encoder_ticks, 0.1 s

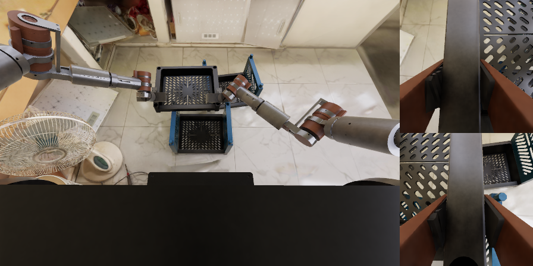R joints -57 91 54 -55 -2 58 47, 682 -96 322, 52 6 -85, 4 -100 -5, 32. L joints -157 -81 26 56 -44 -50 86, 687 251 326, 52 8 -85, 4 -100 -6, 31. Torso joints 199. Base. Head 0 68. Camera 154 -1 1112, 37 1 -93, 0 -100 0
1394,3083,2668,1417,2028,2703,2585,32,267,1130,2345,2685,1543,1483,3025,31,199,0,0,2048,2048,2822

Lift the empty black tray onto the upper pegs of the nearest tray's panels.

1392,3081,2666,1411,2028,2703,2585,0,267,1130,2345,2685,1543,1482,3025,0,199,0,0,2047,2048,2821
